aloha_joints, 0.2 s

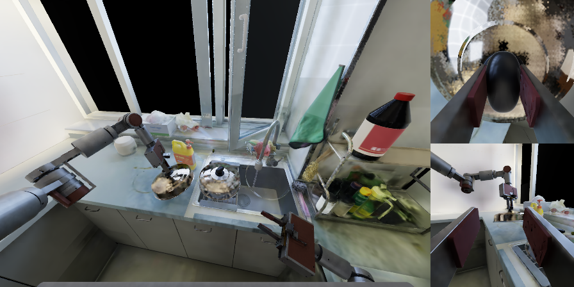R joints 116 -38 -160 -124 -124 21 166, 301 -154 465, 46 86 22, 88 -47 -1, 42. L joints -153 -71 144 -57 106 -92 -134, 598 280 426, -10 -32 -94, -96 -22 18, 26. Torso joints 172. Base. Camera 55 0 972, 82 2 -58, 1 -100 -3
[-2.669, -1.233, 2.518, -0.999, 1.853, -1.608, -2.335, 0.31, 2.029, -0.655, -2.784, -2.156, -2.156, 0.363, 2.889, 0.50, 0.172, 0.000, 0.000, 0.000]

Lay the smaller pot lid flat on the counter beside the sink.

[-2.670, -1.246, 2.502, -0.986, 1.909, -1.619, -2.329, 0.00, 2.029, -0.655, -2.784, -2.156, -2.156, 0.363, 2.889, 0.50, 0.172, 0.000, 0.000, 0.000]
